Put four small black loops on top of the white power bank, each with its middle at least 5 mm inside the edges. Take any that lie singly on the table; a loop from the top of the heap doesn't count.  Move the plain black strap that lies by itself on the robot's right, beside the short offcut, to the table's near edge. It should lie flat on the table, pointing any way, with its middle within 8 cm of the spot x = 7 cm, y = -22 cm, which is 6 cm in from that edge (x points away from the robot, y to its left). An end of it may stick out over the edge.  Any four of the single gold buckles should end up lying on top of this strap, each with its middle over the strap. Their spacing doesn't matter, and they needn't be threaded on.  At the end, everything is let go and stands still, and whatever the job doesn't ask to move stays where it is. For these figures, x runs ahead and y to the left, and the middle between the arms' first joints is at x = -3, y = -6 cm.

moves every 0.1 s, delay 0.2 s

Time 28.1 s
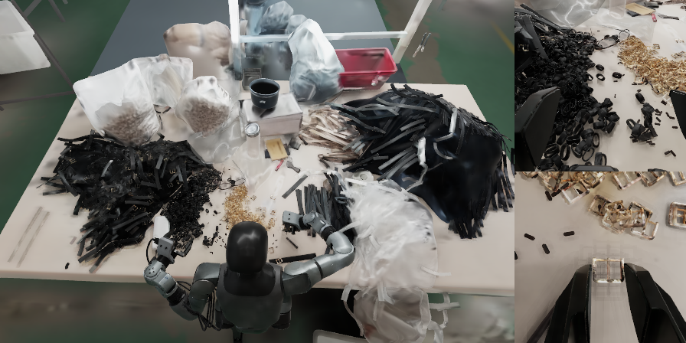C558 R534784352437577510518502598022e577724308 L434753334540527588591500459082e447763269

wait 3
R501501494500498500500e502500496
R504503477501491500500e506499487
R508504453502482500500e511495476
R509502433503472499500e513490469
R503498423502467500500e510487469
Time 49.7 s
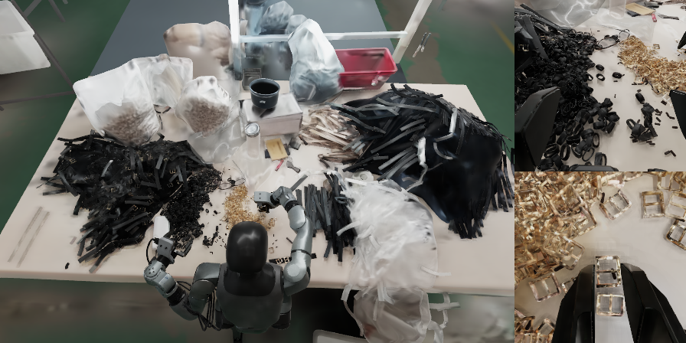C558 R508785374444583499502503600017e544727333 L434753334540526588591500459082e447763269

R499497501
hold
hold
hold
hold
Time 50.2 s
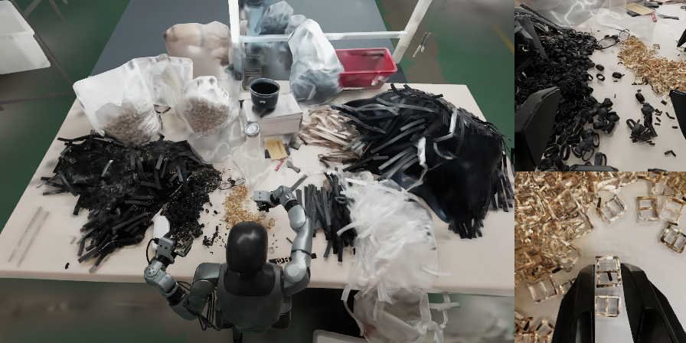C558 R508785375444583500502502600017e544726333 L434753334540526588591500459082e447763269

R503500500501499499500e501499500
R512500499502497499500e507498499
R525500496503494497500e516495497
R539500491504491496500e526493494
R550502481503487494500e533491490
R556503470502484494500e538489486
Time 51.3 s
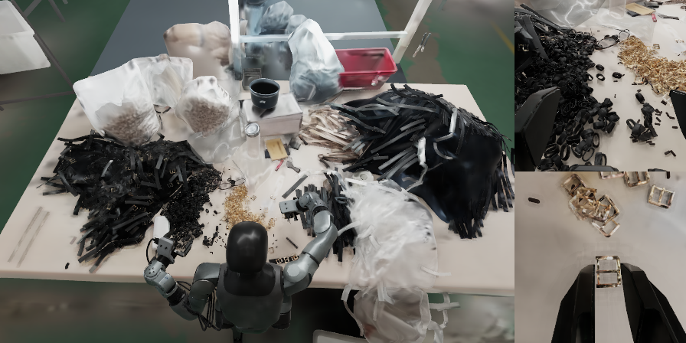C558 R541781358450586492476495597017e566718322 L434753334540526588591500459082e447763269

R527493422491483507500e524488465
R520491426491486507500e519489466
R513491434492488508500e514491470
R507493446493491507500e509493477
R503496463495493505500e505497486
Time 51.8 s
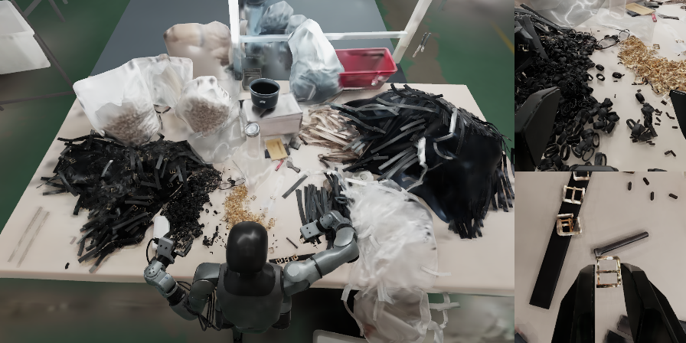C558 R553775329445580475457499590017e577712308 L434753334540526588591500459082e447763269

R502500478496496502500e502499493
R501503489497498500500
R502504492497500499500
R502504492497500499500
R502504493497500499500
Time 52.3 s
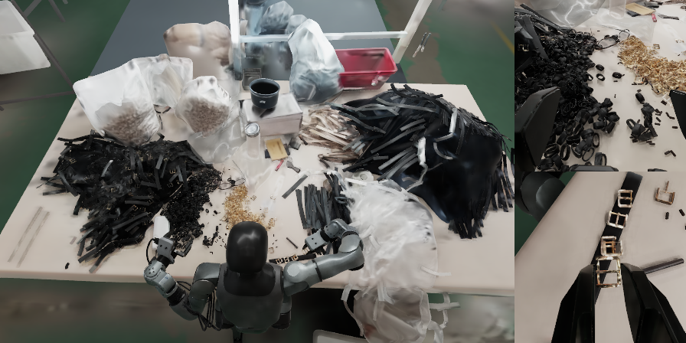C558 R554773322443577470452499588017e579710303 L434753334540526588591500459082e447763269

R502504493497500500500
R501503495
R501501497
hold
hold
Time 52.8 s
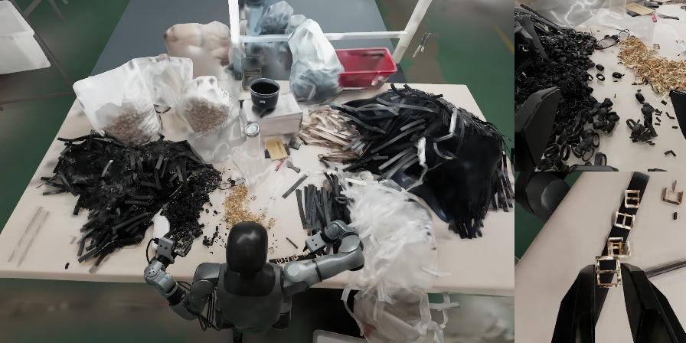C558 R554774320443576468452501588017e579711303 L434753334540526588591500459082e447763269

R498506500
R497511501
R498514500
R500514501
R500514501
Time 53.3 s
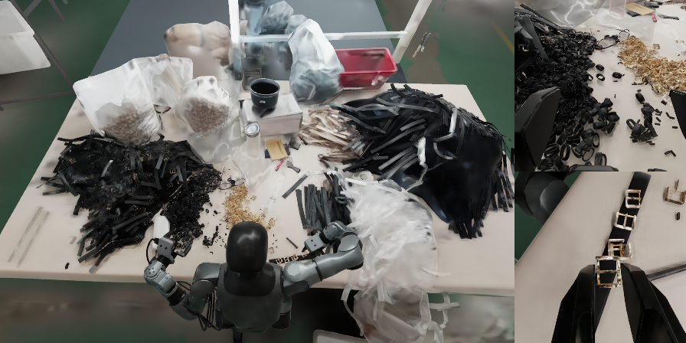C558 R553777320443575468452501588017e578712305 L434753334540526588591500459082e447763269

R501514502
R501514501
R501514502
R501514502
R501515502
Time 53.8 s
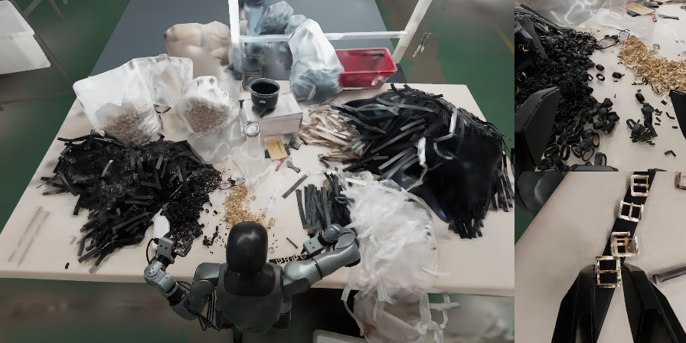C558 R553784319443575468452502588017e578716308 L434753334540526588591500459082e447763269

R501511501
R501508501
R501504501501500499514
R501502501500500499511
R501495500500500499506
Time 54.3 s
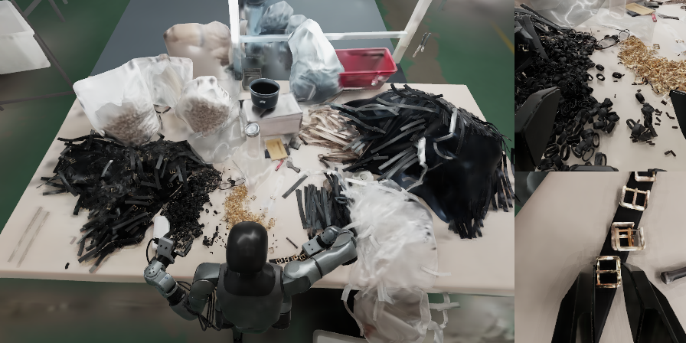C558 R553788320443575468453501588021e577719309 L434753334540526588591500459082e447763269

R501488500
R501484500500500500532
R501483499499500500532
R500483499499500500519
R499483499
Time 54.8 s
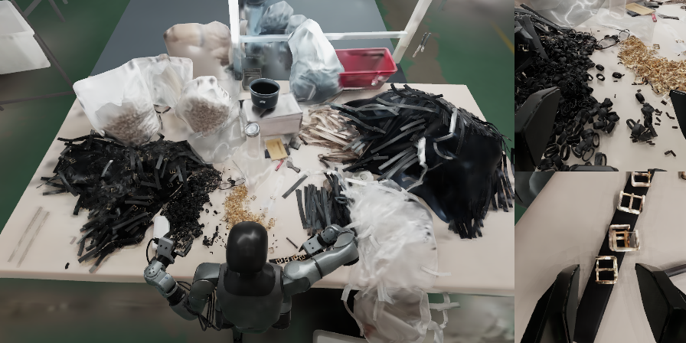C558 R553784320444576468452501588056e577717308 L434753334540526588591500459082e447763269

R499484499
R500483499
R499483499
R499488499
R499494499
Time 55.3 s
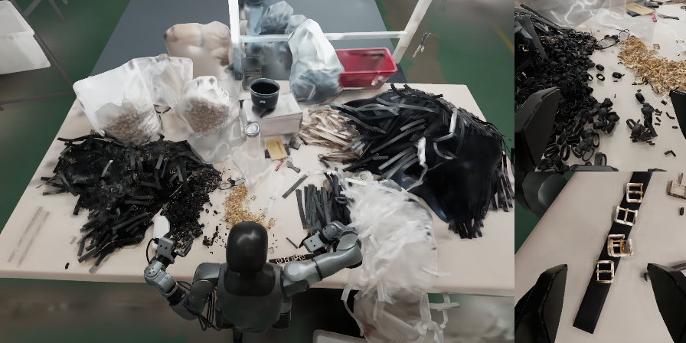C558 R554777320444576468451501587058e578712305 L434753334540526588591500459082e447763269

hold
hold
hold
L500501500499501502500e498498498
L502506501496504509500e492493494
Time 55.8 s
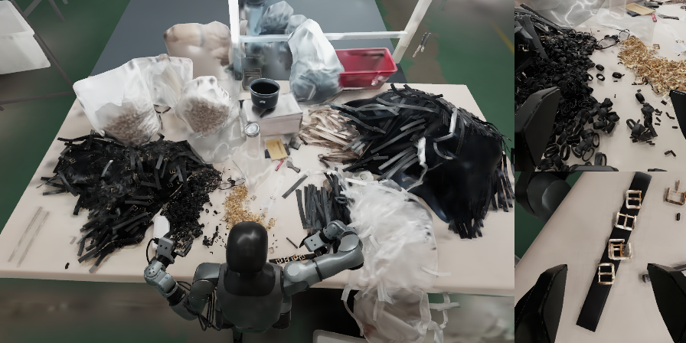C558 R553775320444576467452502587058e578711304 L434753334540526588591500459082e446762269

L505512502491510518500e485484487
L510520503487517526500e478475483
L517529501485523530500e474466482
L525537495484529529500e474460483
L534542485484535524500e474455487
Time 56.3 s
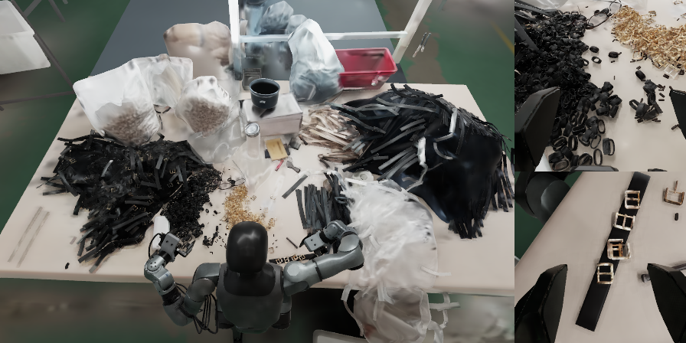C558 R553775320444576468452501588058e578711304 L437759334544550575580517442082e439754264

L542545473484538517500e476453493
L546543461484538509500e480455498
L545537453484534502500e483460503
L541528451486529497500e487467507
L534518456489522494500e491475507
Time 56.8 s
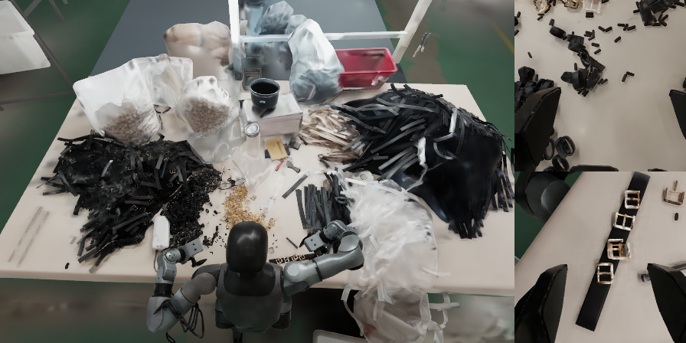C558 R553775320444576468452501588058e578711304 L454778320556578528532511406082e429735261

L522509469493513495500e495484504
L510503486497505497500e498493502
L503501496
hold
hold
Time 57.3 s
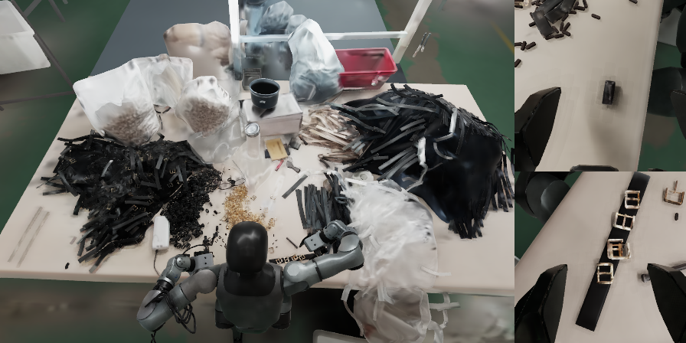C558 R553775320444576468452501588059e578711304 L463783308564576508513499401082e426727263

hold
L501502502500500500460
L503503504500500500460
L502503504500500500460
L500504502500500501477
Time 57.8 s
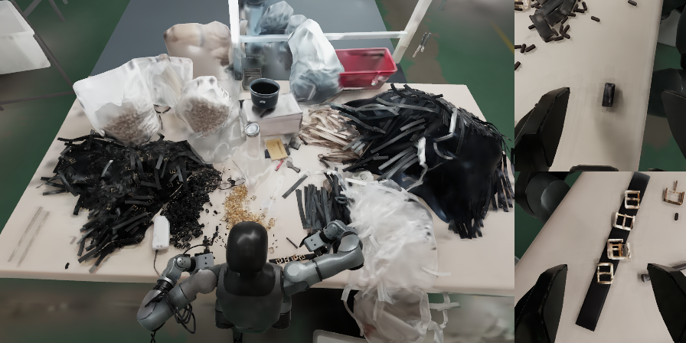C558 R553775320444576468452501588059e578711304 L464783309565576508512500401049e426727263

L500503500500500501490
L499504500
L499506500
L499508500
L499510500
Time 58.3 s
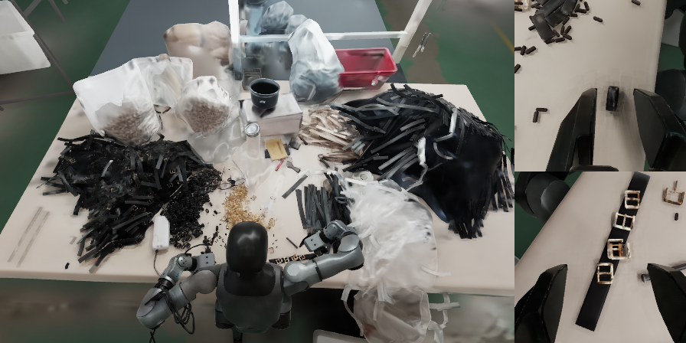C558 R553775320444576468452501588058e578711304 L464784309564576508512500401027e425728264

L499510500
L500509500
L500508499
L500505499
L499503500
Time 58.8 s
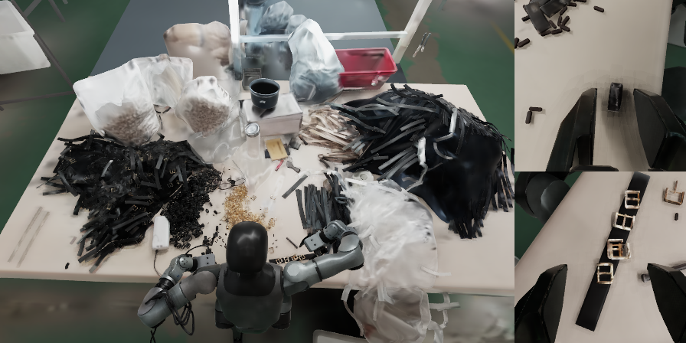C558 R553775320444576468452501588059e578711304 L464788309564576508512500401027e425730265

L499501501500500500480
L499501501500500500480
L500501500500500500490
hold
L500494500
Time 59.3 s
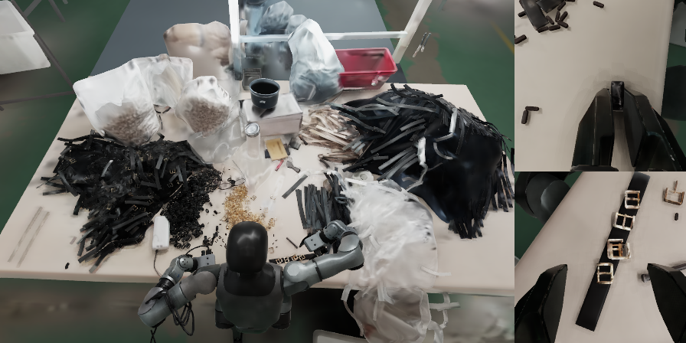C558 R553775320444576468452501588059e578711304 L464789309564576508512500401009e425730266

L500488500
L499483501
L501481502
L500481502
L501480503e500487498
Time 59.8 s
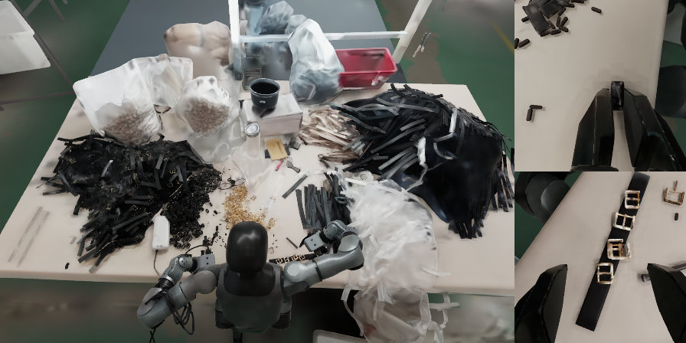C558 R553775320444576468452501588059e578711304 L463785309563577507512500401009e425727265

L500486503e500490500
L501492502
L500497503
L501498501
hold
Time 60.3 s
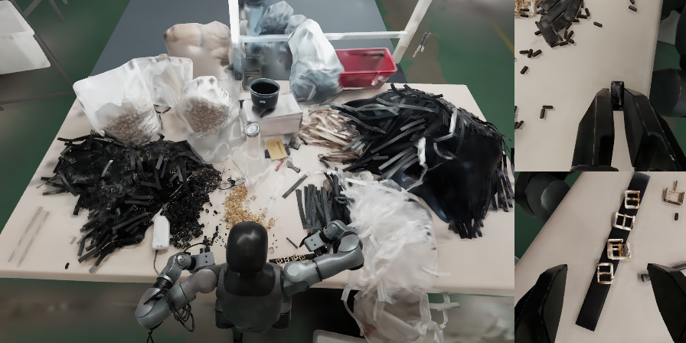C558 R553775320444576468452501588059e578711304 L463780309563577507511500401009e425724264

hold
hold
hold
hold
L498501504501498500500e500501500
L491502516503492501500e499504502
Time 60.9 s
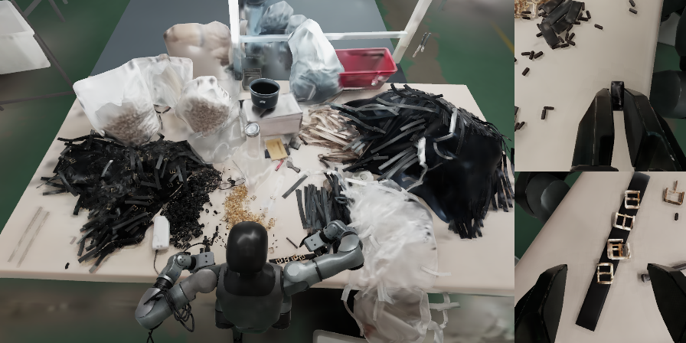C558 R553775320444576468452501588059e578711304 L464780309564577508512500401009e425725264

L481503533506482502500e498508504
L469503548508473503500e497512506
L456502560510465504500e497515509
L442499568511458504500e496518513
L430495568511452503500e496519515
L420492563511448502500e496519518
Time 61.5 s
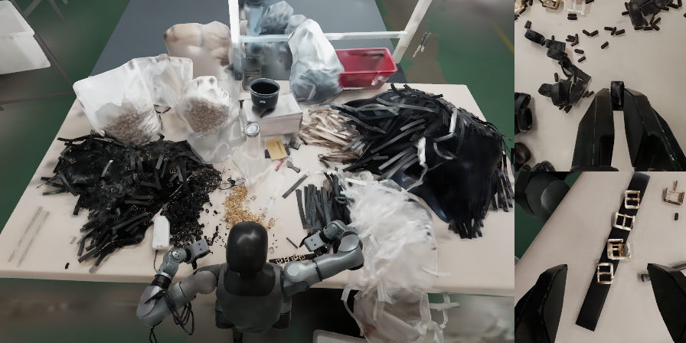C558 R553775320444576468452501588059e578711304 L450780331551575542550514415009e424730267

L414489554509446500500e496518520
L414489541506446498500e496517523
L419491528503448495500e497515524
L428494516500452493500e498512525
L441496507498458491500e498510525
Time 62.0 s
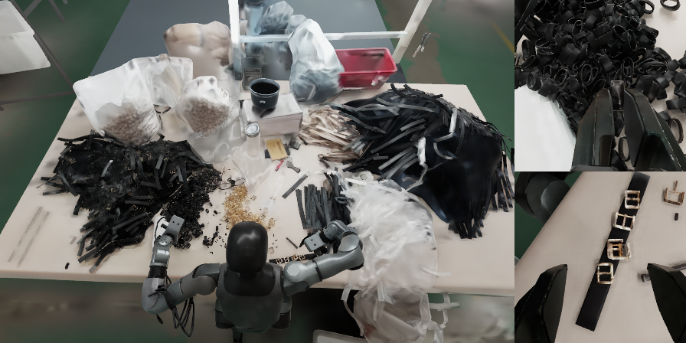C558 R553775320444576468452501588059e578711304 L417776354504567574595520478009e423738276

L455499500496464490500e499507524
L469500496494470489500e499505522
L480501495494477489500e499503520
L489500496494483490500e499501517
L493499497496489493500e500500513
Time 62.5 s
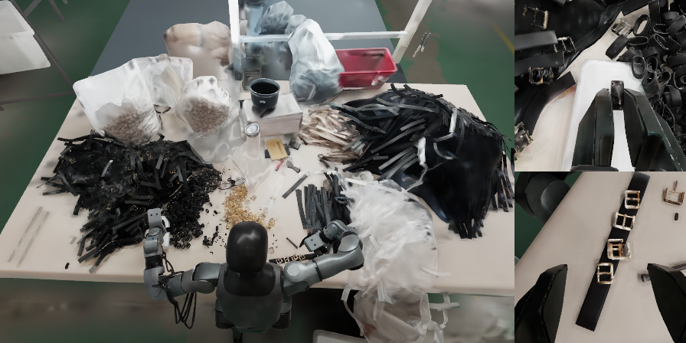C558 R553775320444576468452501588059e578711304 L400777356477573564596505529009e423743286

L496497499497494496500e499499509
L497495500499497499500e500499505
L497495502
L497493503
L497493504
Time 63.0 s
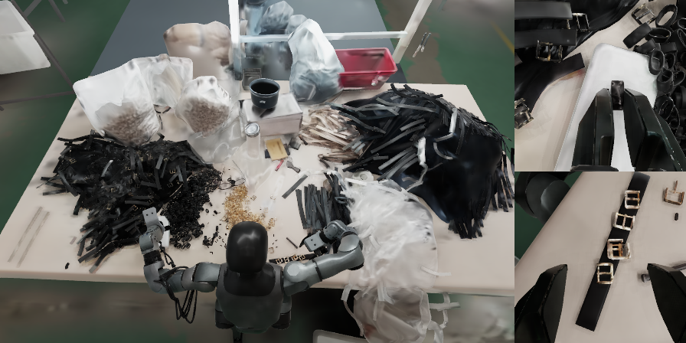C558 R553775320444576468452501588059e578711304 L399779354477579557593500538009e423743290

L497493504
L498495503
L498497502
L498497501
hold
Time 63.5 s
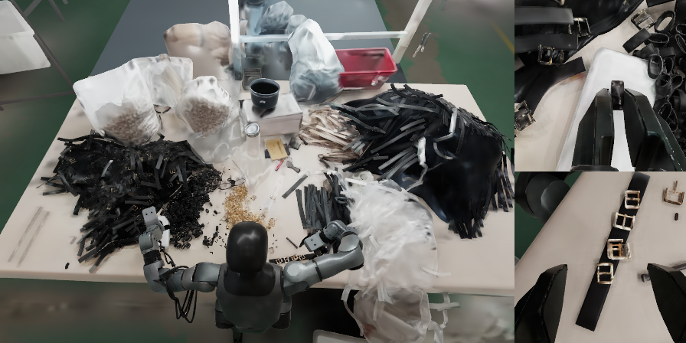C558 R553775320444576468452501588059e578711304 L398777355477578558593499538009e423743290

hold
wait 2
L502503502
L504506504
L505508504
L503510502
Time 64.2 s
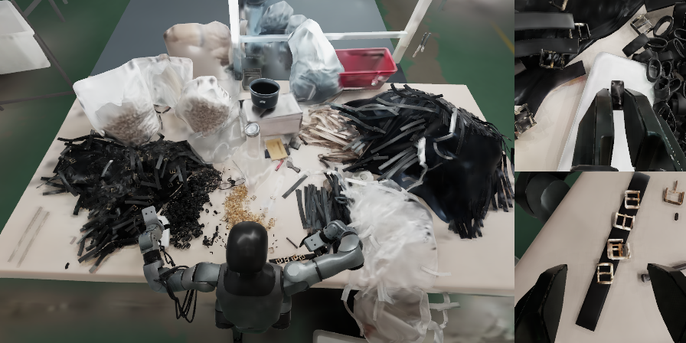C558 R553775320444576468452501588059e578711304 L398777356476577559592499538009e423743290

L501510500
L500508500
L501508499
L500509499
L500508499500500500511
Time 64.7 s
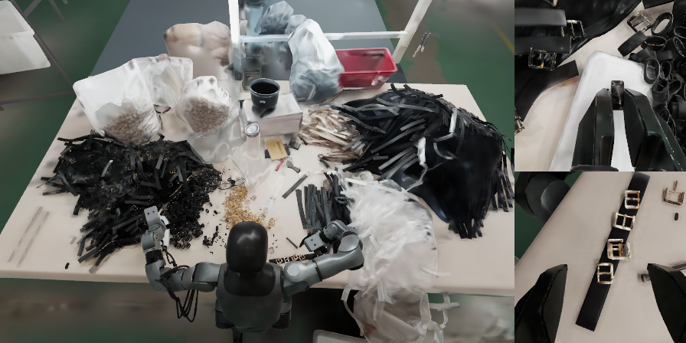C558 R553775320444576468452501588059e578711304 L399780357476577559592500538009e423745291

L500506499499500500511
L501498498499500500508
L501491498
L501487499500500500507
L502487501501501499507
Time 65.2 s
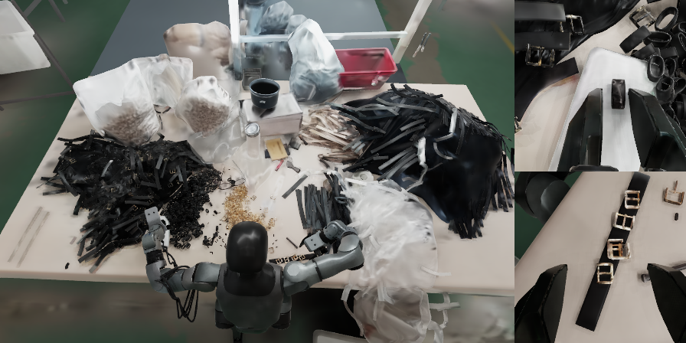C558 R553775320444576468452501588059e578711304 L399780356475578558592501539019e423745291

L503493501
L502496501
L503499501
L502500501
L502500501
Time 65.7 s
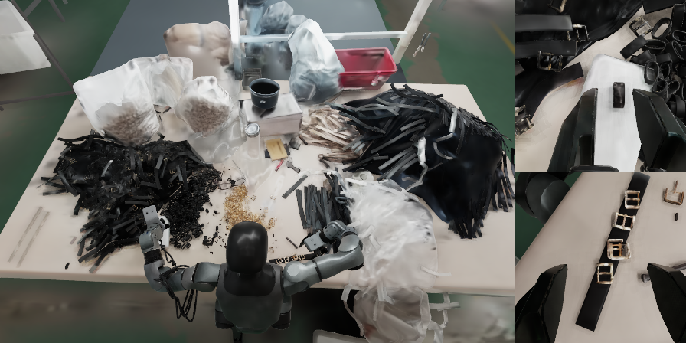C558 R553775320444576468452501588059e578711304 L398777356476577558592500538025e423743291

L502500501
hold
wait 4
L504500502500501501500e500500501
L513499509500505504500e500500501
L529500517501512508500e500500502
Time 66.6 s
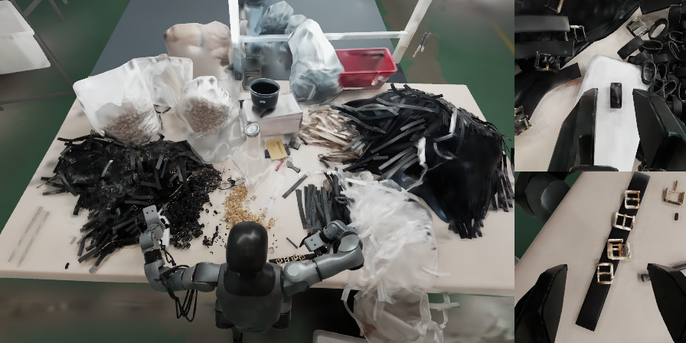C558 R553775320444576468452501588059e578711304 L399777356476577559593500538025e423743291

L548501522501518510500e500500502
L566504522502523509500e500500502
L581510514502525506500e500499502
L592514502501525501500e500500501
L596517487499524497500e500500501
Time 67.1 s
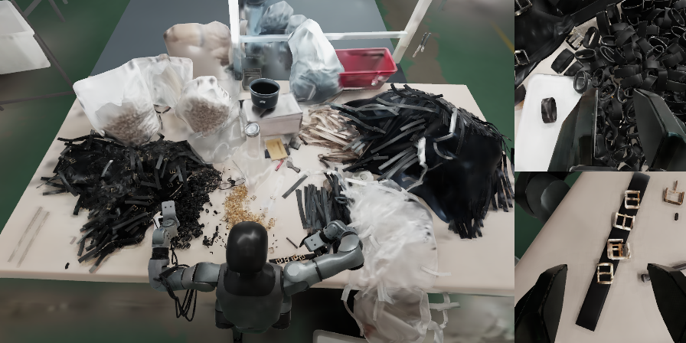C558 R553775320444576468452501588059e578711304 L420777364483573566599511513025e423743292

L591517474496521493500e500500501
L578514467494516491500e500500500
L560512467493511491500e500500500
L539508475495507493500e500501500
L519505486497503496500e500500499
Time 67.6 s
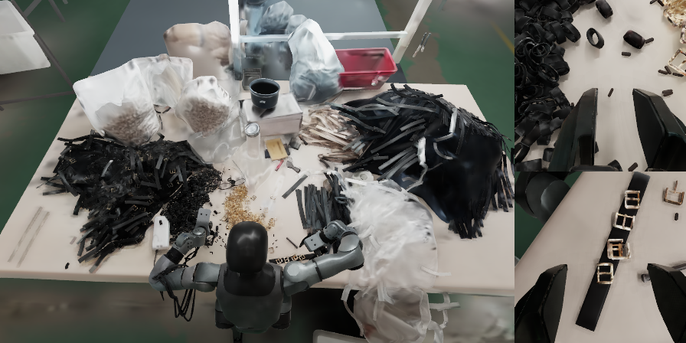C558 R553775320444576468452501588059e578711304 L456782355509576565599503483025e423743292

L506503494
L501502498
L500502498
L501502498
L500502499
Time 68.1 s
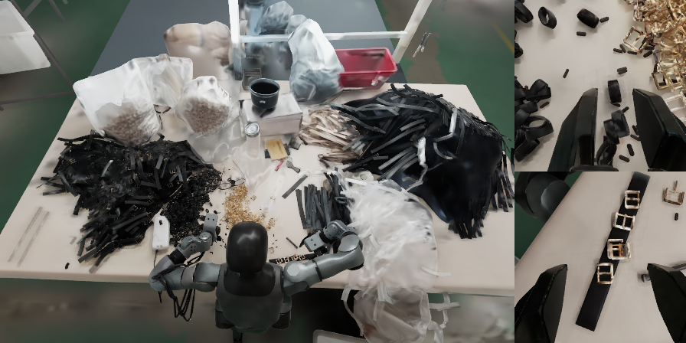C558 R553775320444576468452501588059e578711304 L461783352513577563598499480026e423743292

hold
hold
hold
L501505503
L502508506
L502508506
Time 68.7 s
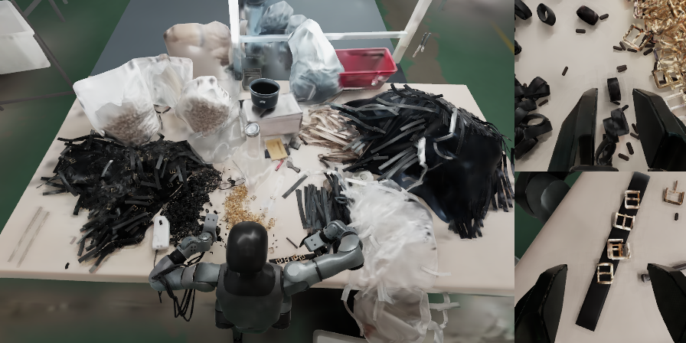C558 R553775320444576468452501588059e578711304 L461784351513577562598498481026e423743293

L500510503
L499510501
L499508501
L499507501
L499506501
